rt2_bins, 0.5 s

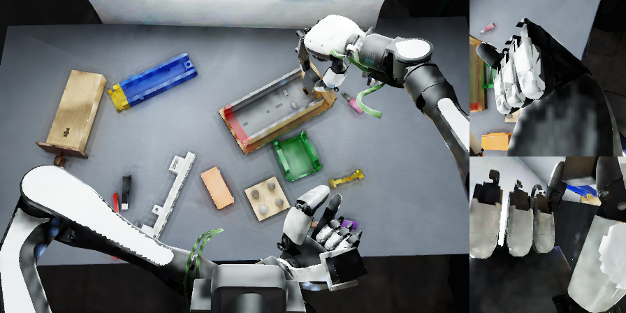R 577 -148 91, -33 53 -78, -86 -50 2, 33, tips 39 100 69, 40 43 77, 25 72 4, 39 72 -9, 54 69 -26. L 284 -139 219, 99 -3 -12, -12 -59 -80, 31, tips 30 -98 70, 31 -44 70, 17 -69 6, 32 -69 -7, 46 -70 -20. Camera 155 8 867, 29 2 -96, 0 -100 -2

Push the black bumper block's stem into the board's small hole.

0 128 128 128 128 128 128 255 128 128 128 128 128 128 128 128 128 128 128 128 128 128 128 128 128 128 128 128 128 157 128 128 128 128 128 128 128 128 128 128 128 128 128 128 128
